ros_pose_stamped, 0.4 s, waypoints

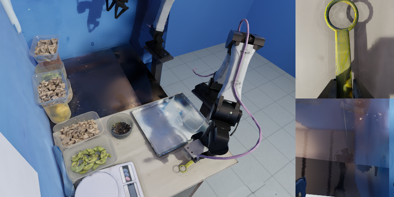R 275 -298 313, 46 -1 -89, 0 -100 1, 90. L 306 454 41, 32 2 -95, 2 -100 -1, 15. Camera 676 609 736, -40 -55 -74, -84 54 5
right_pose: {position: {x: 0.2749, y: -0.2983, z: 0.3134}, orientation: {x: 0.971, y: -0.001, z: 0.238, w: 0.004}}
right_gripper: {position: 0.0896}
left_pose: {position: {x: 0.3056, y: 0.4544, z: 0.0414}, orientation: {x: -0.987, y: -0.008, z: -0.161, w: 0.008}}
left_gripper: {position: 0.0153}

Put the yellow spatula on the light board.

right_pose: {position: {x: 0.2749, y: -0.2982, z: 0.3135}, orientation: {x: 0.971, y: -0.001, z: 0.238, w: 0.003}}
left_pose: {position: {x: 0.3051, y: 0.4528, z: 0.0197}, orientation: {x: -0.986, y: -0.003, z: -0.165, w: 0.004}}
left_gripper: {position: 0.0000}
